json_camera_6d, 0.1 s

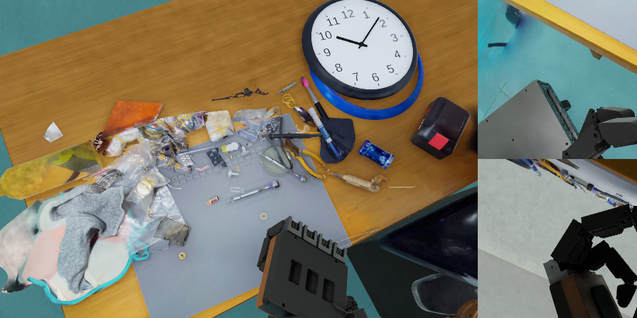R 113 263 735, -45 -89 7, 79 -36 50, 49, tips -92 -72 150, -116 -136 143, -76 -139 150, -37 -91 43, -18 -109 36. L 100 230 711, -23 55 80, -30 -82 48, 33, tips -95 78 145, -92 109 144, -70 128 141, -37 90 43, -18 109 35. Camera 760, 10 -30 -95
{"right": {"position": [0.113, 0.263, 0.735], "rotation": [0.420, -0.281, -0.863, 0.789, -0.357, 0.501], "gripper": 0.049, "thumb": [-0.092, -0.072, 0.150], "index": [-0.116, -0.136, 0.143], "middle": [-0.076, -0.139, 0.150], "ring": [-0.037, -0.091, 0.043], "little": [-0.018, -0.109, 0.036]}, "left": {"position": [0.100, 0.230, 0.711], "rotation": [-0.924, 0.129, -0.360, -0.302, -0.824, 0.479], "gripper": 0.033, "thumb": [-0.095, 0.078, 0.145], "index": [-0.092, 0.109, 0.144], "middle": [-0.070, 0.128, 0.141], "ring": [-0.037, 0.090, 0.043], "little": [-0.018, 0.109, 0.035]}}

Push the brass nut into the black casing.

{"right": {"position": [0.113, 0.263, 0.735], "rotation": [0.420, -0.281, -0.863, 0.789, -0.358, 0.500], "gripper": 0.047, "thumb": [-0.092, -0.072, 0.150], "index": [-0.116, -0.136, 0.144], "middle": [-0.076, -0.138, 0.150], "ring": [-0.038, -0.091, 0.042], "little": [-0.018, -0.109, 0.035]}, "left": {"position": [0.102, 0.226, 0.697], "rotation": [-0.924, 0.130, -0.359, -0.301, -0.825, 0.479], "gripper": 0.032, "thumb": [-0.095, 0.078, 0.145], "index": [-0.092, 0.109, 0.144], "middle": [-0.070, 0.128, 0.140], "ring": [-0.037, 0.091, 0.043], "little": [-0.019, 0.110, 0.035]}}
